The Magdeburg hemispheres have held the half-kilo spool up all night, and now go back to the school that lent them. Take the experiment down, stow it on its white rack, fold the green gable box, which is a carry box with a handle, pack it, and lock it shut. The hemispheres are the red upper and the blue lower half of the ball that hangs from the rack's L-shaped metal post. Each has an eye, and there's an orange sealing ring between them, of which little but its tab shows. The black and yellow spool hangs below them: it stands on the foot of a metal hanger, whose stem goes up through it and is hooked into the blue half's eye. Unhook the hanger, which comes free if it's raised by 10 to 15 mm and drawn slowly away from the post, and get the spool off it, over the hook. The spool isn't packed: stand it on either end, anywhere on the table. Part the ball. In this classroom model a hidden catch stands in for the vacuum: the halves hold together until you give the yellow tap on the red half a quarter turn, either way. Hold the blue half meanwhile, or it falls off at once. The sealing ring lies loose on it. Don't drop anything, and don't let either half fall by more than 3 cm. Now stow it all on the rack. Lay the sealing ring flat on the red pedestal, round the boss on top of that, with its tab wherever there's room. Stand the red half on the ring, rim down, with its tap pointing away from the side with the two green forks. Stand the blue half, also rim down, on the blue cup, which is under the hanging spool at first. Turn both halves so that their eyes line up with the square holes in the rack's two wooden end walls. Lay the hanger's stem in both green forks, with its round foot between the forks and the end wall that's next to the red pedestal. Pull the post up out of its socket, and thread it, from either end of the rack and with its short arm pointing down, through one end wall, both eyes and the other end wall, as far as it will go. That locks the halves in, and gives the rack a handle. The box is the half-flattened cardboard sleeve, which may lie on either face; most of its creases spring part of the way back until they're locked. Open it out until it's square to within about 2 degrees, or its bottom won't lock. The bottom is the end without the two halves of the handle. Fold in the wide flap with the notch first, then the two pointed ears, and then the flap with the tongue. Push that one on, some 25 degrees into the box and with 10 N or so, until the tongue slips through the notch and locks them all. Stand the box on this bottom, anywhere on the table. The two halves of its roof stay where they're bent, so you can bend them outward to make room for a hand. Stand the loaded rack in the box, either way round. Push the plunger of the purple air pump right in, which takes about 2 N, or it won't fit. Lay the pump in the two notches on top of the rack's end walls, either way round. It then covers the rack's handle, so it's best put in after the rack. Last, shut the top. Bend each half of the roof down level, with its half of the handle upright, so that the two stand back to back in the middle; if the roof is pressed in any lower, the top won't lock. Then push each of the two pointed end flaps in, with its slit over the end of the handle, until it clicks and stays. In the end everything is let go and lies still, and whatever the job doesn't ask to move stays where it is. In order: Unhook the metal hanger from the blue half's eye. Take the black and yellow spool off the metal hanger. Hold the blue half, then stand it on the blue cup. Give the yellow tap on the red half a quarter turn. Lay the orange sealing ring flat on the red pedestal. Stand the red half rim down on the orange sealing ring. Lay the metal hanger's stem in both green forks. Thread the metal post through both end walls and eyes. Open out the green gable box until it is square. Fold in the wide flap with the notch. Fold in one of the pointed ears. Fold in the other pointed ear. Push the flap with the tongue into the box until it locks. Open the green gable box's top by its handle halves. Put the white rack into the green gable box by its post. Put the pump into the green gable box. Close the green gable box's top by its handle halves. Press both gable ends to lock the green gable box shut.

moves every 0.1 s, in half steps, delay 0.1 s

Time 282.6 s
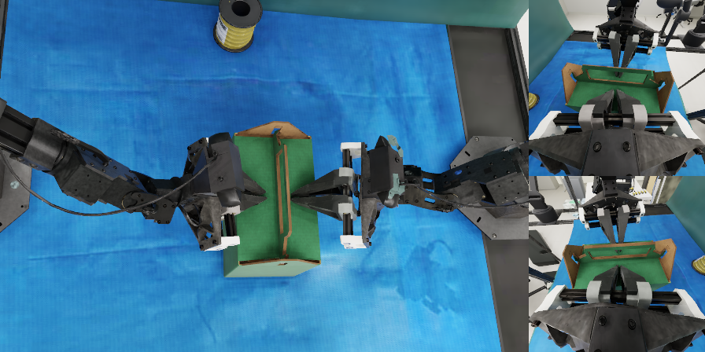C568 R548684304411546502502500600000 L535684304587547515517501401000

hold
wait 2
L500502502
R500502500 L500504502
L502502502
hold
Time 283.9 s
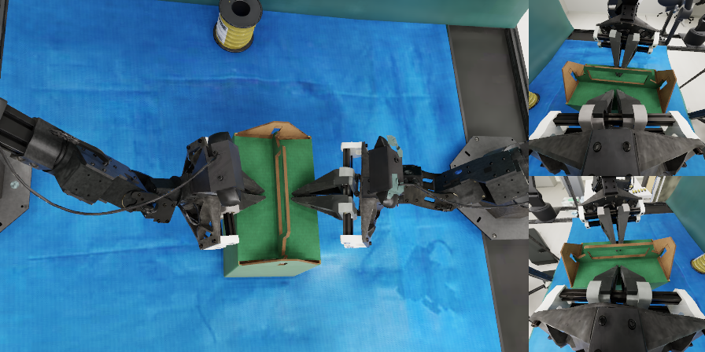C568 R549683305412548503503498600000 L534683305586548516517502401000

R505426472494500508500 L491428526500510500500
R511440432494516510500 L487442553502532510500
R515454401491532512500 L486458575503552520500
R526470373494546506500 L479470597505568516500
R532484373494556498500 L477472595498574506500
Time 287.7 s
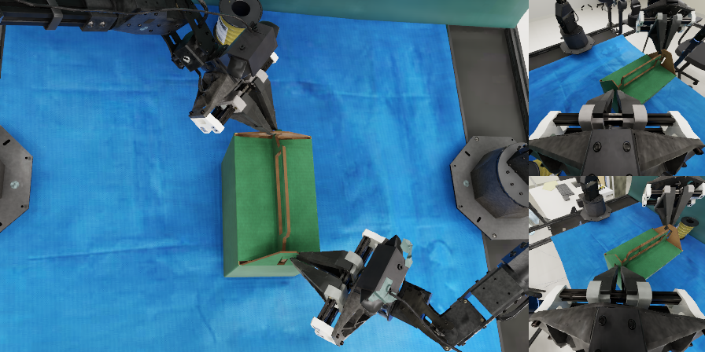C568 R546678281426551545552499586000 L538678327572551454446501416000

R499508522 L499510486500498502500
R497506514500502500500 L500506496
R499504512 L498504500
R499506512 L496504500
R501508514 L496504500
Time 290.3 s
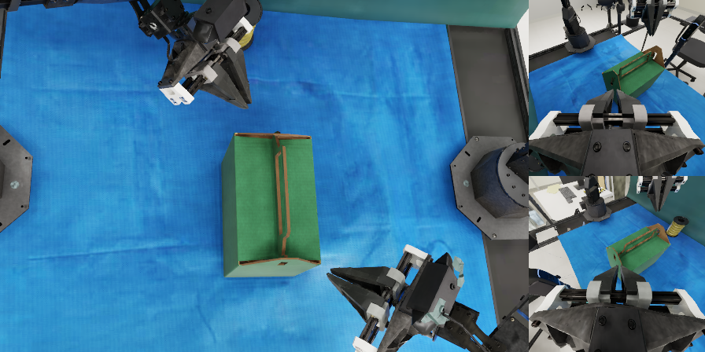C568 R557670274427551546553500585000 L526671334572551454445502416000

R502508500 L500504506
R500506500 L500504506
R500506500 L500502506
R500506498 L500502504
R500506498
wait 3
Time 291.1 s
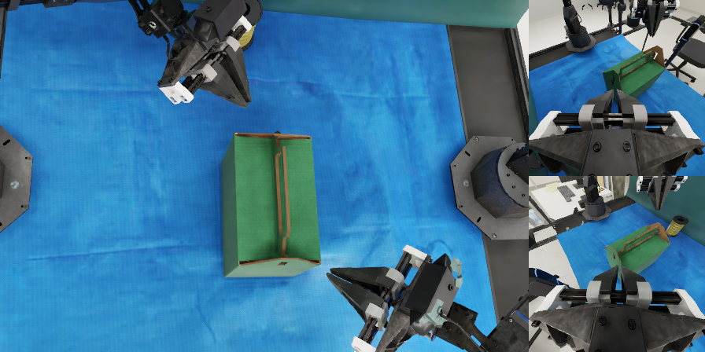C568 R557671275427551546553499585000 L526671335572552454446502416000

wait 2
R482506499498500502500
R462514500
R452522504
R447526511
R455520518
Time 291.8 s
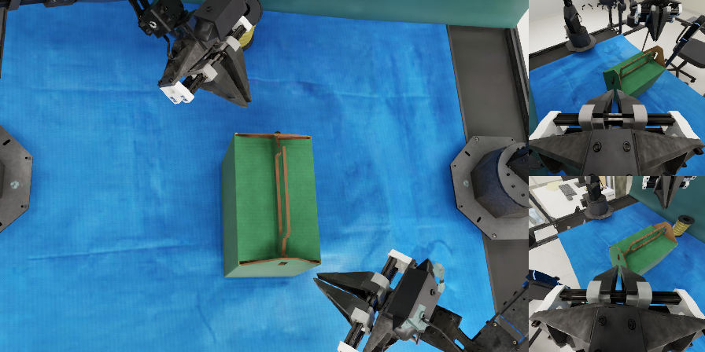C568 R551675273427551545552499585000 L526671335572552454446501416000

R461512522
R474510531500502500500
R484512535
R492508534
R496506534
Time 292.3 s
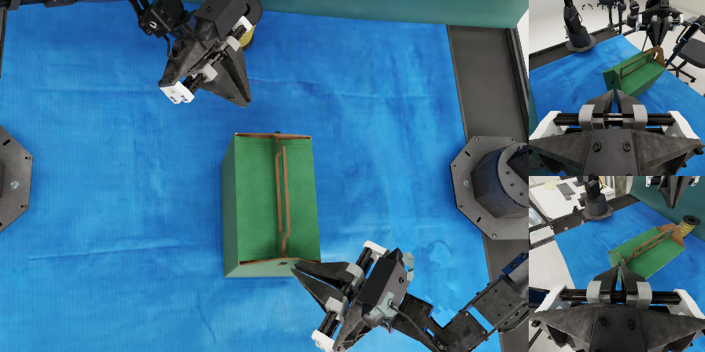C568 R546679277427551545552499585000 L526671335572552454446501416000

R498500532
R498494532
R499492530
R501494530
R501494530
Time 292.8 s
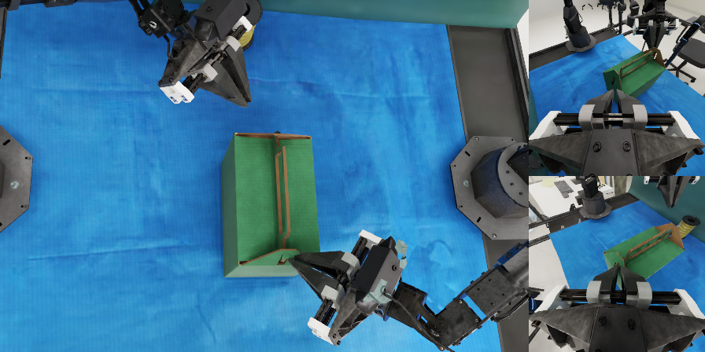C568 R546680281427551545551498586000 L526671335572552454446501416000

R498494532
R497490522
R495488516
R497488512
R497488512
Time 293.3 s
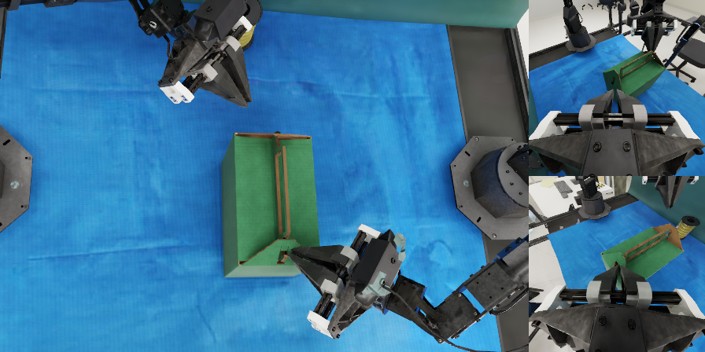C568 R546680282427551545552498586000 L526671335572552454446501416000

R497488512
R497488512
R497488512
R497488512
R497490512
R498492506
R500496504
hold
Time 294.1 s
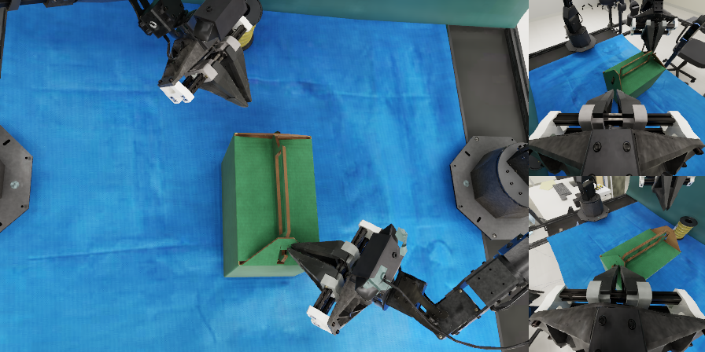C568 R545679284427551546553499585000 L526671335572552454446501416000

hold
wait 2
R497494486498498502500 L469502486503476512514
R495490472 L437502475507452524513
R508484466 L419490470513440521522
R524484461 L417484470515438511513
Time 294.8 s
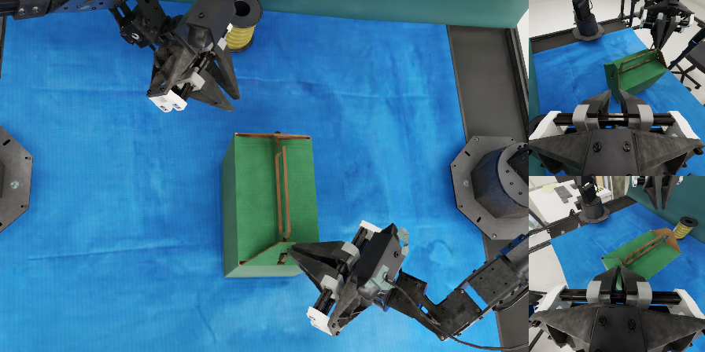C568 R545676283427551546554501584000 L518670332575561473468498405018

R552490463504496496500 L421484478512440495519
R572490465506494496500 L423484480511444485513
R589486478508484496514 L425478482503448470520
R597486491510474494510 L429470484502454460514
R606476509510456498526 L456478494503472472508
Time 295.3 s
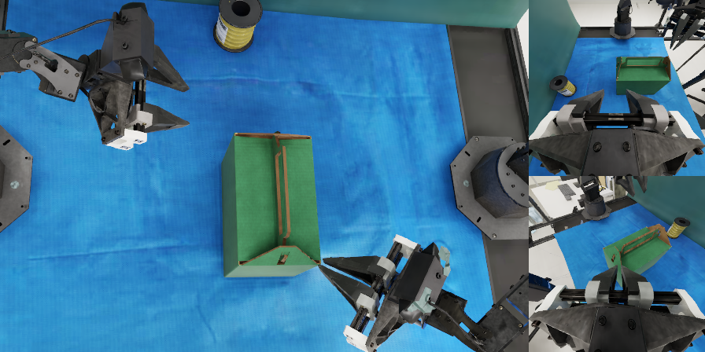C568 R559672278425551543548497588010 L501663327587549511513500401049

R613472522508440502519 L486488501507490486500
R615466520502430510532 L498502506506498498500
R615462518495428516523 L500508506
R574478506497452512512 L500510504
R532496496502476504500 L500512504
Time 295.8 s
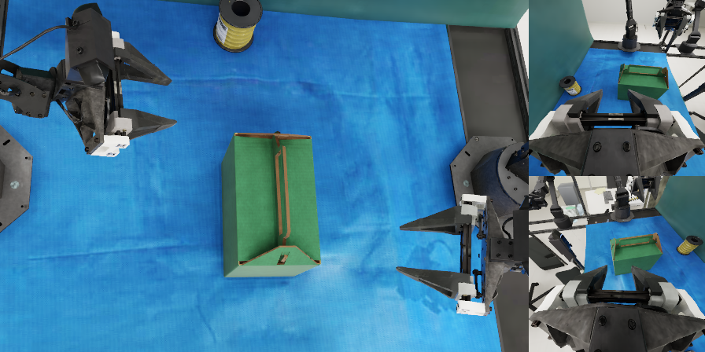C568 R582660283410542505506503600049 L499660327589542515517500401050

R506514492506492498500 L500512504
R502520490506494496500 L500512504
R502522492506496496500 L502508504
R502520492506496498500 L502506502
R502520494506498498500 L500504502
